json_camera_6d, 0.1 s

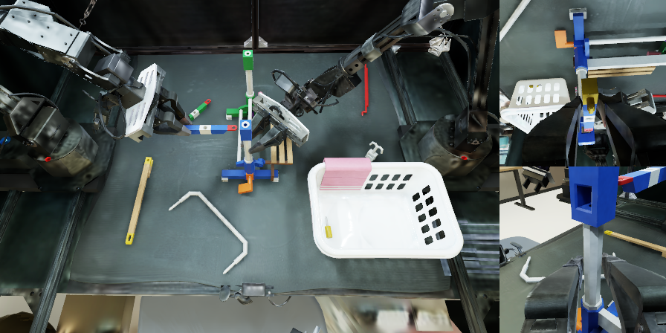R -3 -43 643, -73 61 -31, -68 -62 38, 15. L -125 -76 590, 53 43 74, 1 -87 50, 11. Camera 674, -2 -50 -87
{"right": {"position": [-0.003, -0.043, 0.643], "rotation": [-0.039, -0.493, -0.869, -0.685, -0.620, 0.383], "gripper": 0.015}, "left": {"position": [-0.125, -0.076, 0.590], "rotation": [-0.851, 0.254, 0.460, 0.009, -0.868, 0.496], "gripper": 0.011}}

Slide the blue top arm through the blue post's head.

{"right": {"position": [-0.003, -0.043, 0.643], "rotation": [-0.039, -0.493, -0.869, -0.685, -0.620, 0.383], "gripper": 0.000}, "left": {"position": [-0.123, -0.073, 0.593], "rotation": [-0.840, 0.250, 0.481, 0.025, -0.868, 0.495], "gripper": 0.000}}
